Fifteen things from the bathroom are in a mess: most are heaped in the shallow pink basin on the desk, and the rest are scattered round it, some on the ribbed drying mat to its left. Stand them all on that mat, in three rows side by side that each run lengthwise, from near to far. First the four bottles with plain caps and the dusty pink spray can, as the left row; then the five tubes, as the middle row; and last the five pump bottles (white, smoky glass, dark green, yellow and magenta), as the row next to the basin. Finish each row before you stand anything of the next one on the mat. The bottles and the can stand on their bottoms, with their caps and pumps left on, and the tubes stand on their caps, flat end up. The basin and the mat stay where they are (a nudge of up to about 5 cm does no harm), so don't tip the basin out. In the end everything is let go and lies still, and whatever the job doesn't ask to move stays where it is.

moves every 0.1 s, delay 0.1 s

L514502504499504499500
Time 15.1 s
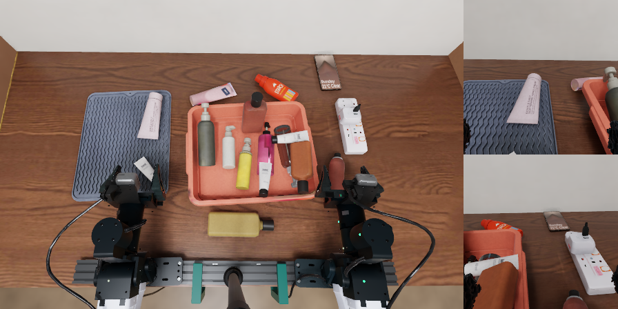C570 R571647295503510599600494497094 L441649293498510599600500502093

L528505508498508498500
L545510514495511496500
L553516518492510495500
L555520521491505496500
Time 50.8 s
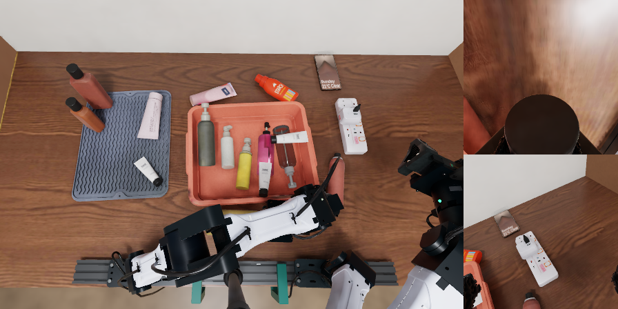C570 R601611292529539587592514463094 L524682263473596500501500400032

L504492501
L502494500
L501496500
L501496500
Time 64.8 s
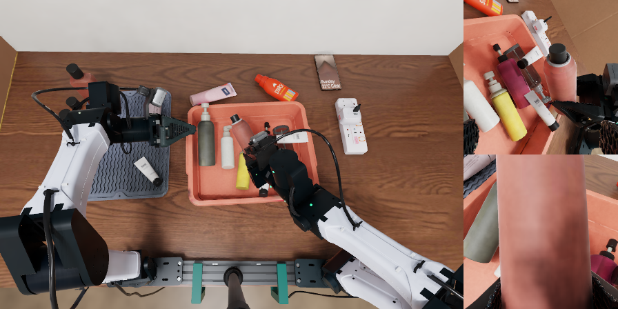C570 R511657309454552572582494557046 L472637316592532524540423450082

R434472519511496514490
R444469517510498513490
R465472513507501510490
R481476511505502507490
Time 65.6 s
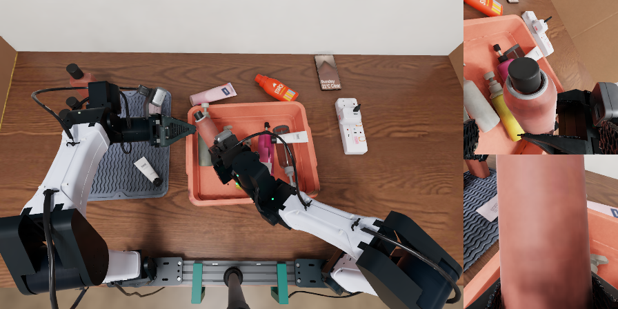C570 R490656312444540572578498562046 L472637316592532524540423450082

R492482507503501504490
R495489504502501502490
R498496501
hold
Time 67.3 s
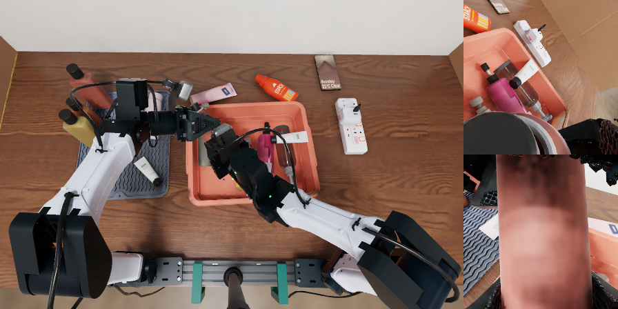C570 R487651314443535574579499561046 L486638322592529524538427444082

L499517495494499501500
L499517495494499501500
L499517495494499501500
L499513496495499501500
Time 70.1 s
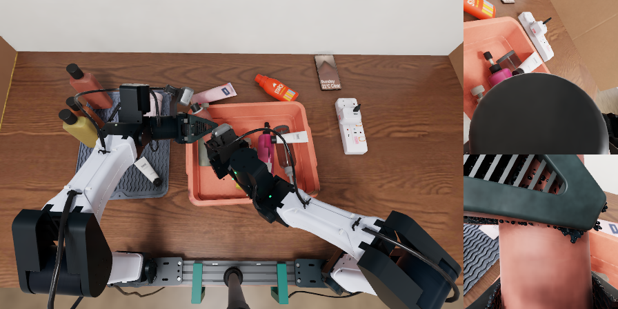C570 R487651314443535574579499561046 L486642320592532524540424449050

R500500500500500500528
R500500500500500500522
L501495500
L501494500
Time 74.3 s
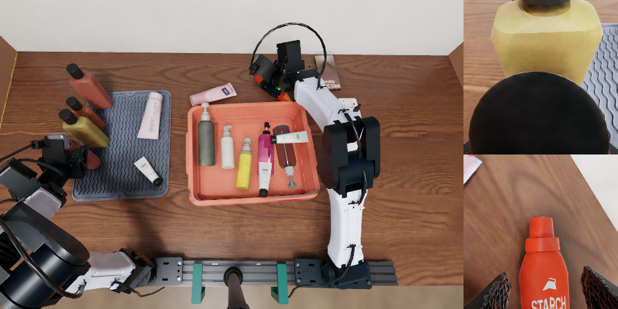C570 R528673383476575562552456573050 L386670314499549587600500501050

hold
hold
hold
hold
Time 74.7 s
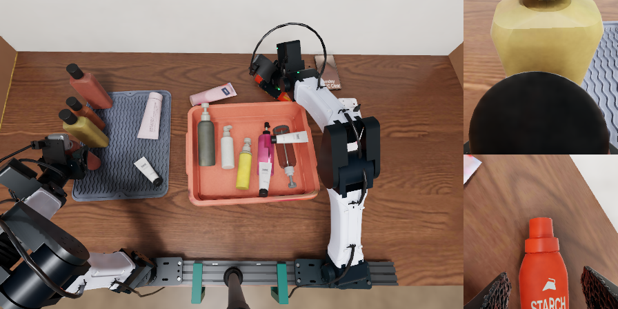C570 R528673383476575562552456573050 L386670314499550587600500501050

L500499500501500500534
L500500500501500500534
L501500500501500500526
hold
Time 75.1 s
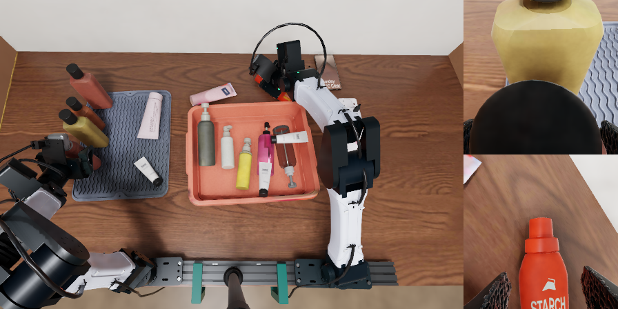C570 R528673383476575562552456573050 L386670314499549587600500501082

hold
hold
hold
R498510507500499501500 L501494489
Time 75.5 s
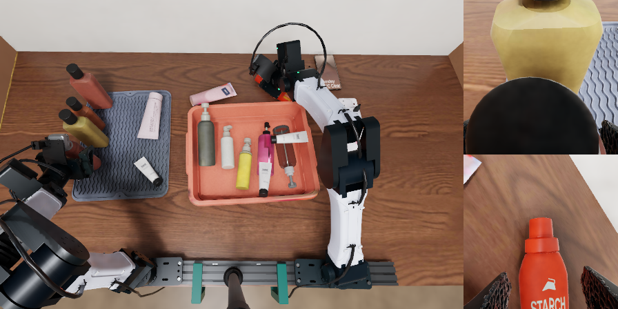C570 R528673383476575562552456573050 L386670314499549587600501501082

R496519514501499502500 L500487478
R495527520 L500476463500500500500
R493528522501498503500 L500464457502500503500
R491522525502498503500 L506461460504495500500
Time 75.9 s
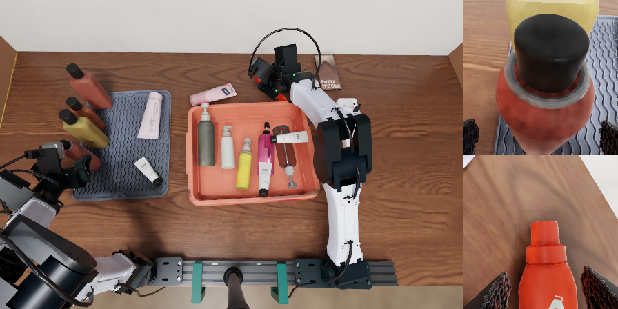C570 R527681387476575562552456573050 L386668304499552585600494505082

R490517526502499503500 L513462466505489495500
R490511523502499502500 L530466482505489481500
R491510517 L542469494506490469500
R492506512 L553471508505494459511
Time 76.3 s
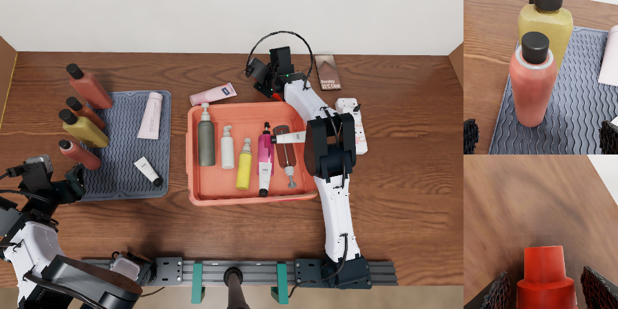C570 R525689394474573563552456573050 L391657294494549587598486515082

R494503509 L562473516503499452511
R495499505 L565473523499503448506
R496497502 L563470526496505448500
R496496501 L559464531493508450500
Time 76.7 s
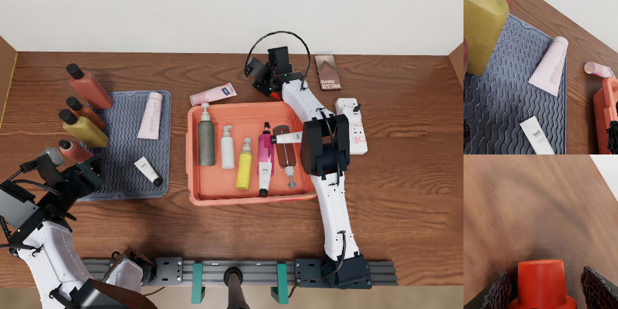C570 R525691397474573563552456573050 L411652299518546587581443514093

R496496501 L557463532490509451500
R496496501 L557467532484511452500
R497497501 L558468530480512453500
R497498501 L557467530476513456500
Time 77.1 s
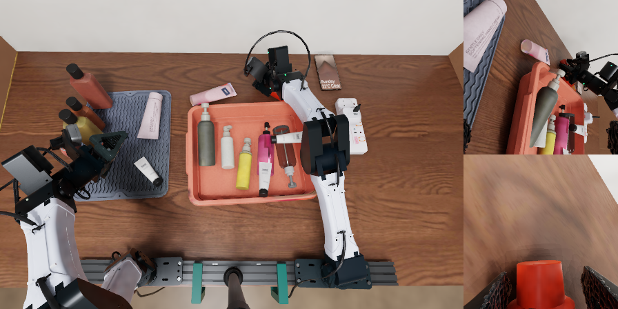C570 R525691397474573563552456573050 L430644309549539578546412514093

R498500500 L557467528473513458500
L557467527469513461500
L557468526466514463500
L555469525464514467500
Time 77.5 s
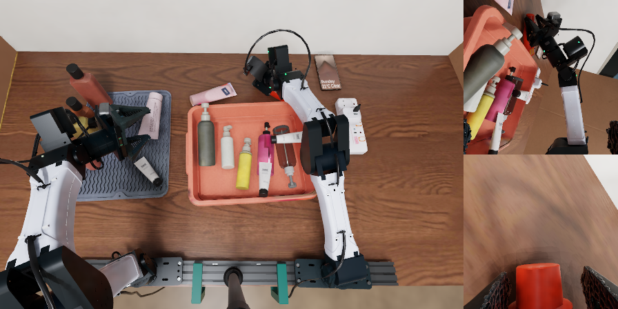C570 R524690397473573563553456573050 L448638319575531558511407535093

L553470523463514470500
L545473519468512476500
L537476515472510481500
L522482508481506488500
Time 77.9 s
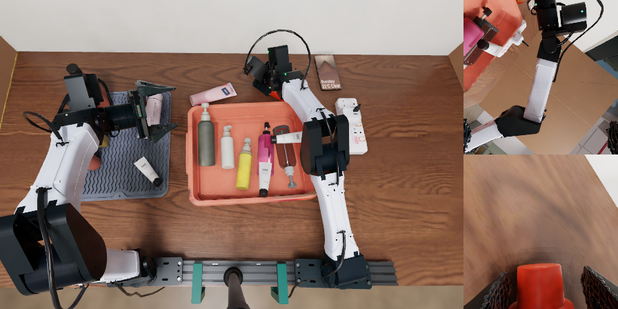C570 R524690397473573563553456573050 L464632327590523536493424565093

L512486504489503493500
L506489502495501496500
L505490502498501498500
L505491502
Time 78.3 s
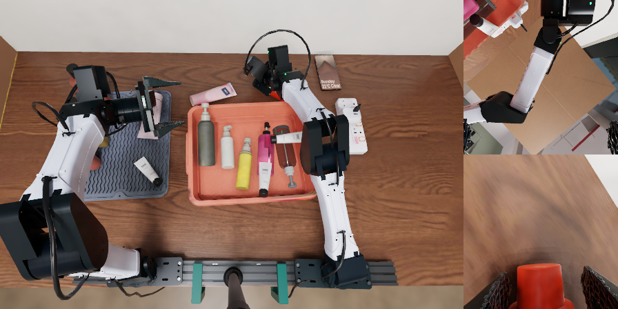C570 R524690397473573563553456573050 L468631329593520531489433574093

L505491501
L504493501
L502496501
hold
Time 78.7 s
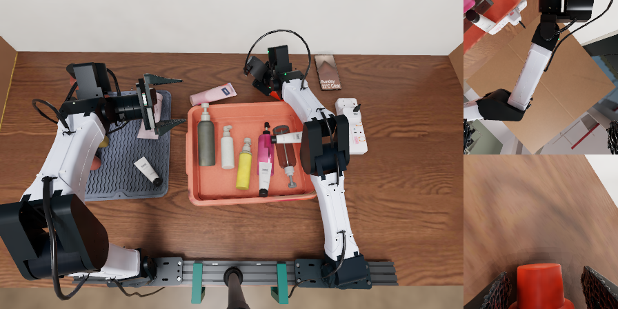C570 R524690397473573563553456573050 L469629329593519530489433574093

hold
hold
hold
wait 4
R500500500500500500460
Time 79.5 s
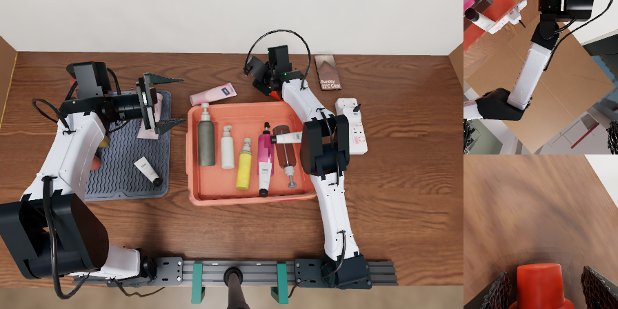C570 R524690397473573563553456573050 L469629329593519530489434574093

R500500500500500500460
R500500500500500500463
R500499500500500500463
R500499500500500500463
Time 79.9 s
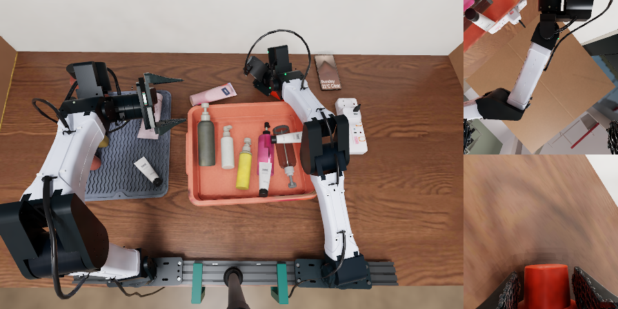C570 R524690397473573563553456573038 L469629329593519530489434574093

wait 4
R500492500
R500485500
R500474501
R500462503
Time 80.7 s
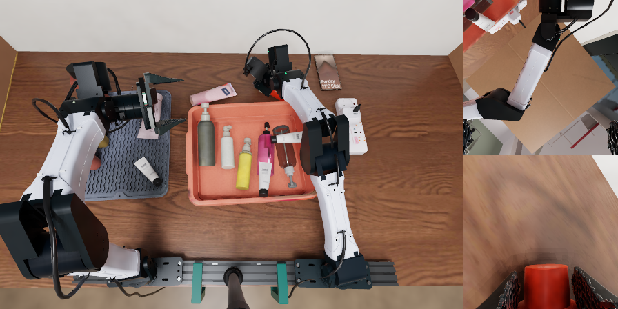C570 R524690396474575561553458574038 L469629329593519530489434574093

R499452505505500501490
R498445507507500501490
R498449507507500501490
R498450509508500501490
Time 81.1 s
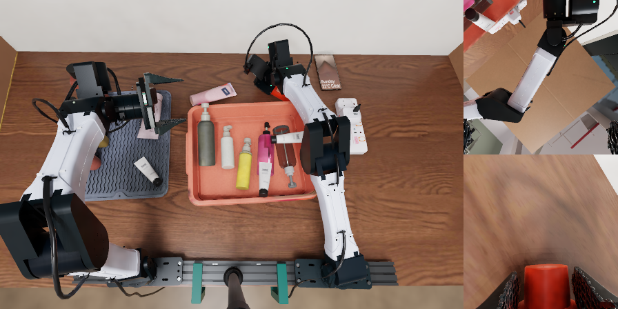C570 R525687395474578558552461576038 L469629329593519530489434574093

R499455509508500502490
R499462507507500501490
R499466506507500501490
R499466506507500501490
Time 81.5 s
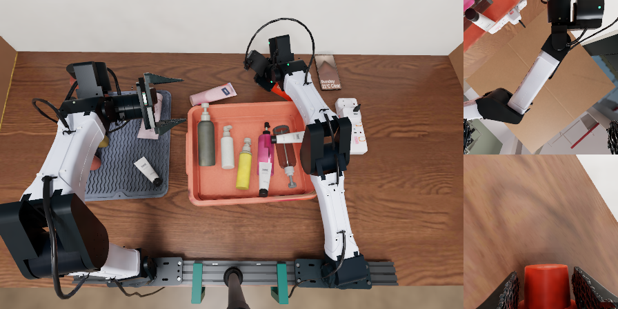C570 R524684395474577558552460575038 L469629329593519530489434574093

R499466506507500501490
R499467506507500501490
R499468506506500501490
R499473504505500501490
R500483503503500500490
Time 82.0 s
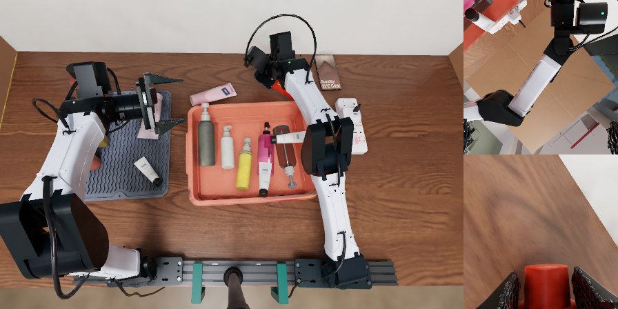C570 R524678397473574561553458574038 L469629329593519530489434574093

R500495501
R501504500
R501508498
R501508498
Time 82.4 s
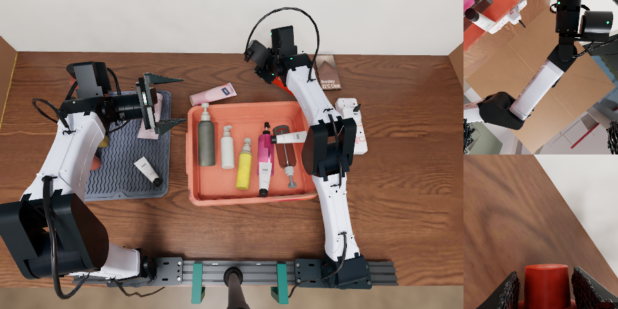C570 R523673398473572564553456573038 L469629329593519530489434574093

R501508498
R501508499
R501507499
R501506500
R501506500
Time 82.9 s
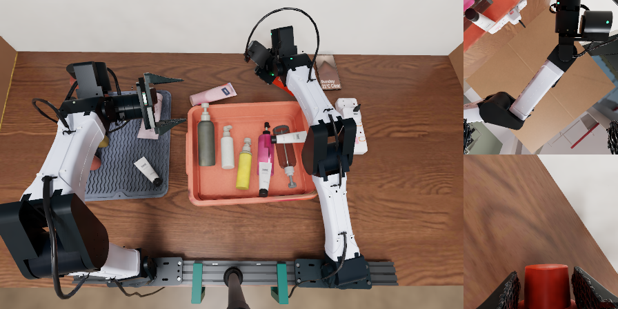C570 R524674397473573563553456573038 L469629329593519530489434574093

R501506500
R495494497500498500490 L500511496497500500500
R489482495501496499490 L499523492495500500500
R479463485503495502490 L504541482488500500500
R468442478508493505490 L508558472480501501500
R461435464511494511490 L516556465473502502500
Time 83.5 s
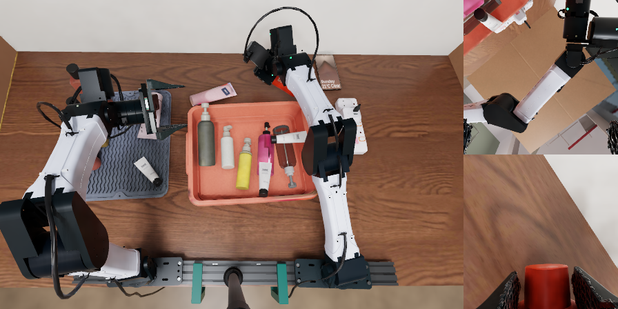C570 R522672395472574562551457574038 L470635326594520528489440579093

R459435455512495517490 L521547464471504504500
R461449441509496524490 L517533472468504506500
R463466433506496528490 L510525480465503508500
R463479425502494531490 L502515493466503509500
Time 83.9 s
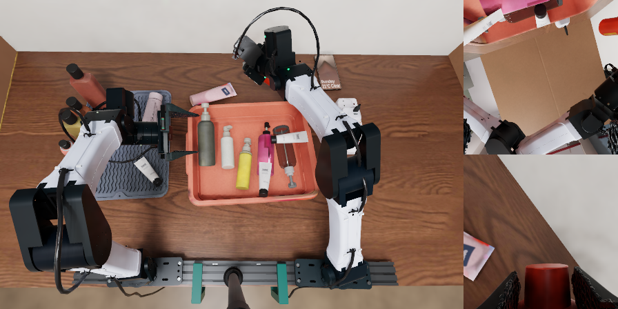C570 R510650382458554573555451568038 L477647314595529513494475597093

R461483422500492533490 L498507501468504509500
R460480421498488534490 L497506503475504508500
R460476421498486535490 L497508503481504506500
R462475420497482536490 L497507501490503505500
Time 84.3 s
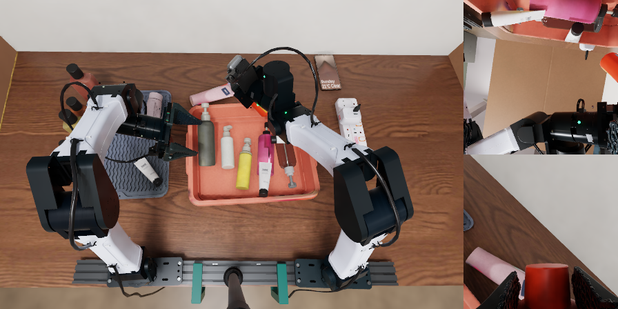C570 R498641359437528573563464568038 L477648313593536496498515599093

R462478419495479535490 L498506500497502504500
R464483421491476533490 L498505498500502503500
R465487423489473532490 L499504497
R472491434489475526490 L499504498
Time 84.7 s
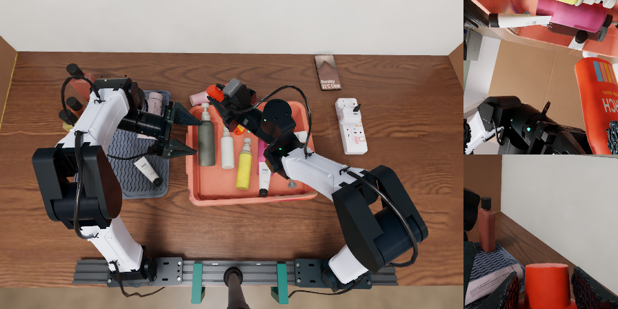C570 R486630336419495558558483580038 L477649314593537493499521598093

R478496445488477520490 L499504498
R487508467488484510490 L499503498
R494515483489491504490 L499503499
R498519493491495500490
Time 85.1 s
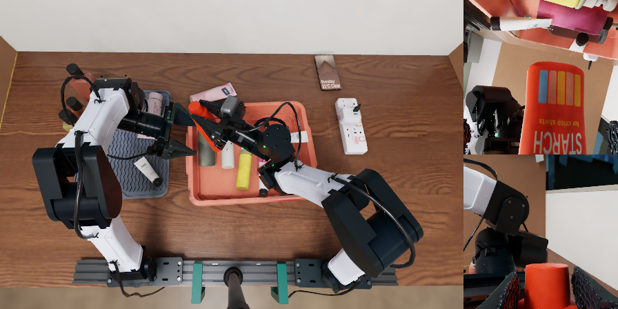C570 R479623321411478541543496590037 L476649313592538492500520598093

R499519494493497499490
R499519495494497499490
R500519495494498499490
R499517497495498499490
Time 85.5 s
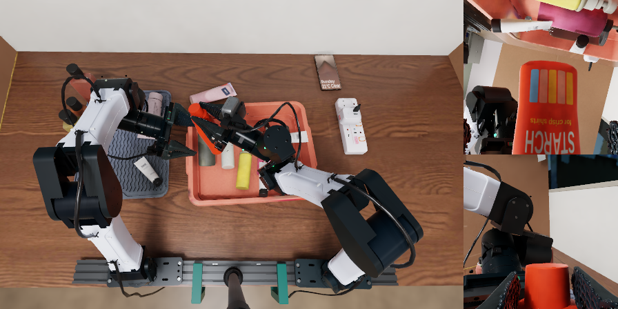C570 R479624320411478540541500591037 L476650313592539492500521598093

R499513498496499499490
R499507499
hold
hold
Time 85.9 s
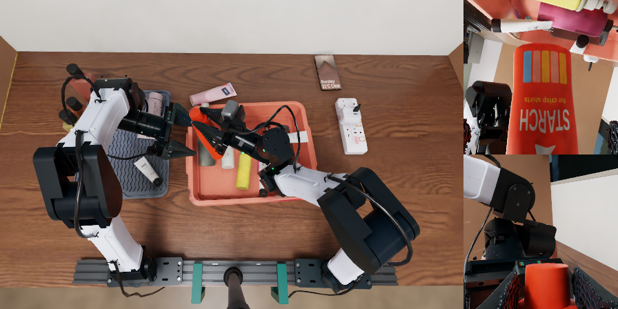C570 R479627319410481539540503592037 L476650313592539492500521598093

hold
L509505499500502502500
L517511498500505504500
L524515496499505504500
L525516494497502503500
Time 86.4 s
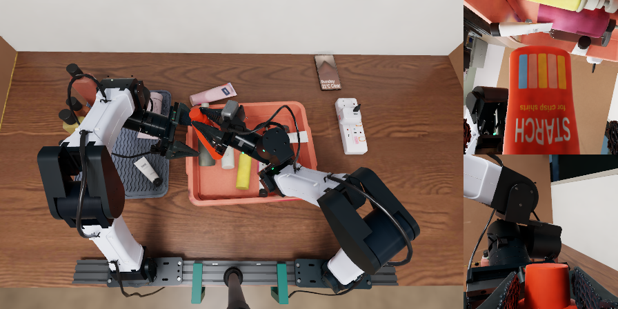C570 R479627319410481539540503592037 L480651313591541489504518598093

L520515493494499502500
L515510490492498501500
L510503492494498501500
L508500493496498500500
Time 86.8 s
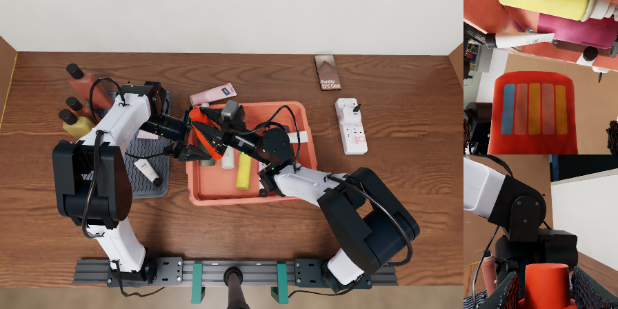C570 R479627319410481539540503592037 L487657313590542486506519598093

L505497494497498500500
L502495494
L501494495
L501494495
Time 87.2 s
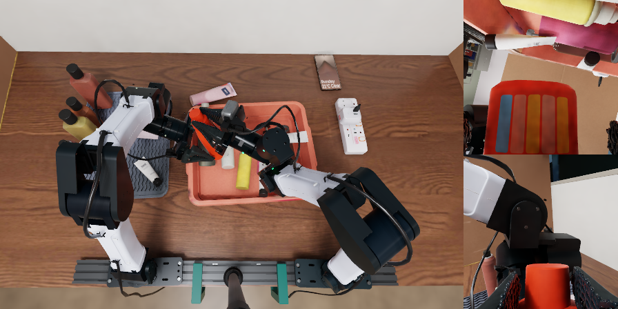C570 R479627319410481539540503592037 L488658313589542486505522597093

L501494495
L501493495
L501493497
L501495498
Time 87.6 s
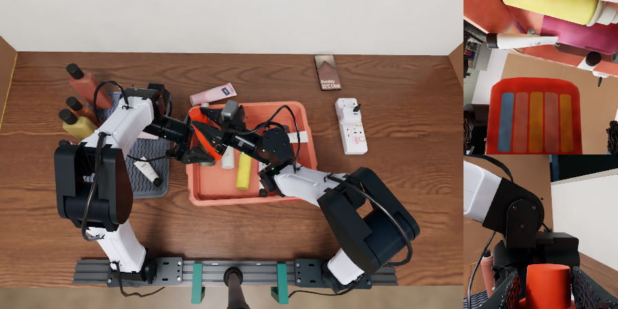C570 R479627319410481539540503592036 L488657312589543486504522597093

L501498499
hold
hold
hold
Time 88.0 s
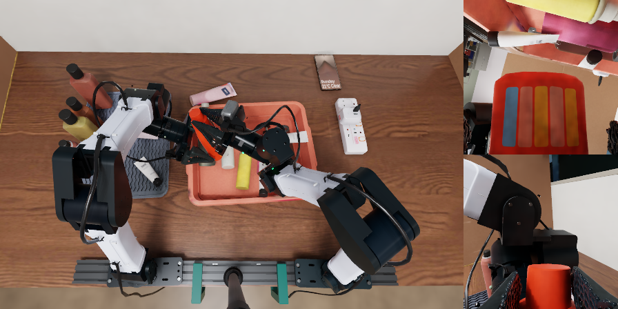C570 R479627319410481539540503592036 L488657311589543486504523597093

hold
L500499500501500499460
L500499500501500500460
L500500500501500500460
L499500501501500500460
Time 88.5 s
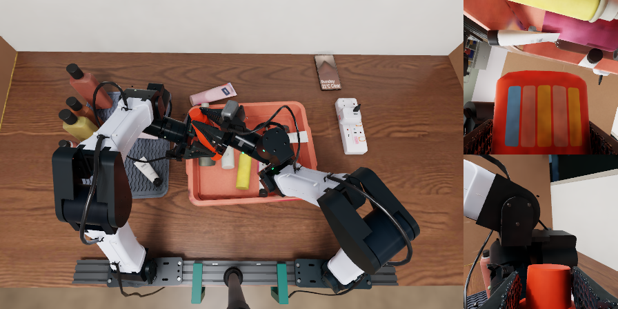C570 R479627319410481540540503592036 L488656311590542487504522597058

L500500501500500500460
L500500501500500500460
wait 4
R500500500500500500530
R500500500500500500530
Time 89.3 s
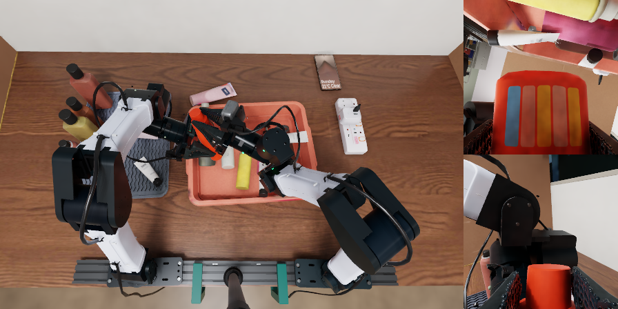C570 R479627319410481540540503592038 L488656311590542487504522597057

R500500500500500500524
hold
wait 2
R510503496
R521506491
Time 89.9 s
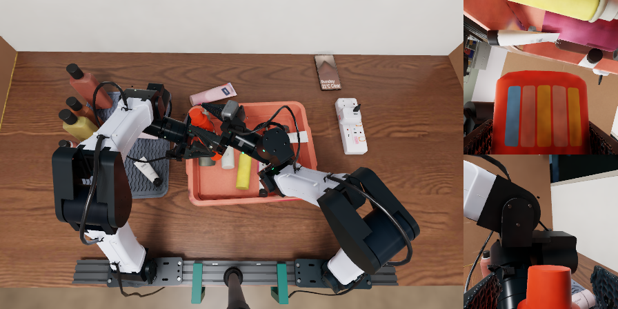C570 R479627319410480539540503592064 L488656311590542487504522597057

R537509484
R550504479500501499500
R563493477498508497500 L487501497502497501490
R569487475496515496500 L474502494503494502490
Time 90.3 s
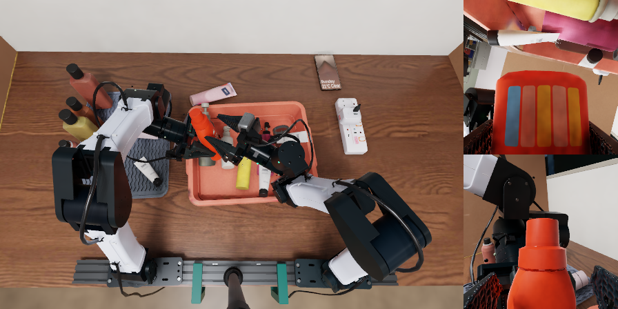C570 R491633314411484543543505590064 L488656311590542487504522597057

R570482478495520495500 L452504487504487505490
R569483483495523493500 L435504482506482507490
R566486489495525492500 L426505479506478509490
R563485491497525492500 L424508477506477510490
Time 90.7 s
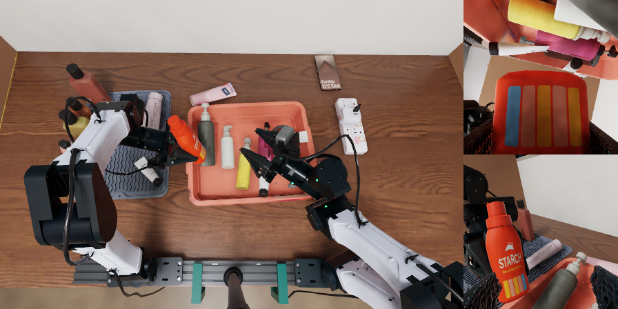C570 R513632306420500560560513579064 L472658308589546503487520597057

R563488493496526492500 L423514476504476511490
R564490493495526491500 L423517476503475511490
R569485493494529490500 L425521475502475511490
R572475492495531489500 L426523475502476511490
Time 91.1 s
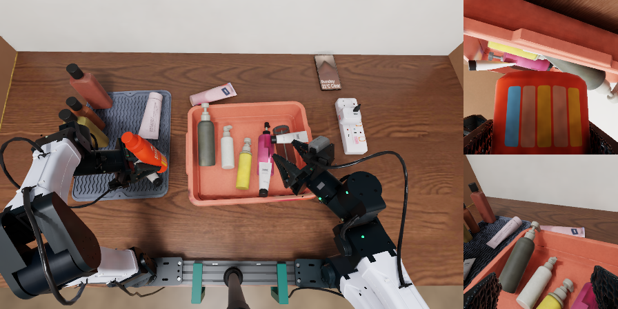C570 R534635301440520578580517557064 L446660301578554532455513588057

R573466491496533488500 L429529475500479511490
R573468490494534487500 L431534475499481511490
R563472492495529488500 L433538474498483510490
R554476494496525489500 L434542473495485507490
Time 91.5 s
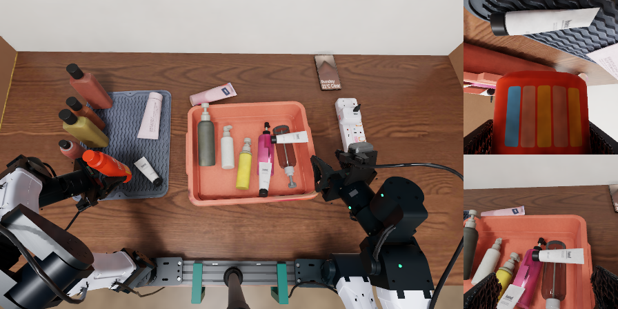C570 R556631297473538588596513524064 L419667295558561554431503572057

R534481497499515492500 L438537474494490506490
R519486499501508494500 L438530477495493507490
R509489499502503496500 L446514494498499508490
R506489499502502497500 L458504505499504507490
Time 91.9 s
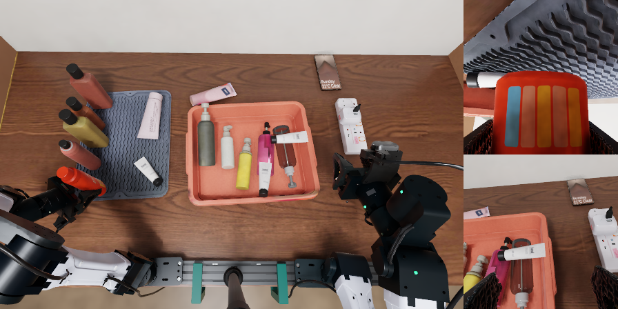C570 R566628296489543590599508508064 L398678288546567558421502561057

R505489499502502497500 L476508510499506503490
R505489499502502498500 L486517510499505501490
R504491500502501498500 L497526505498504499490
R502495500 L500529502498503500490
